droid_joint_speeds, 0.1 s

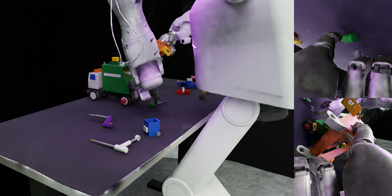R joints 105 -56 -35 70 -36 41 17, 459 -237 214, -43 82 -37, -74 -9 66, 82, tips -50 -49 202, -52 -147 200, -18 -75 99, 1 -78 91, 19 -87 80. L joints 104 -14 -66 99 -51 -45 -13, 374 0 26, -7 -45 -89, 99 -16 1, 36, tips -46 73 198, -44 118 198, -17 75 101, 3 76 93, 21 82 84. Camera -227 922 338, 54 -80 -26, -83 -56 0

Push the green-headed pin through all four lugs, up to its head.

[0.00, 0.00, 0.00, 0.00, 0.00, 0.00, 0.00, 0.57, 0.000, 0.000, 0.000, 0.000, 0.000, 0.000, 0.000, 0.000, 0.000, 0.000, 0.000, 0.000, 0.000, 0.000, 0.000, -0.03, 0.02, 0.01, -0.02, -0.01, -0.01, -0.02, 0.59, 0.000, 0.000, 0.000, 0.000, 0.000, 0.000, 0.000, 0.000, 0.000, 0.000, 0.000, 0.000, 0.000, 0.000, 0.000]
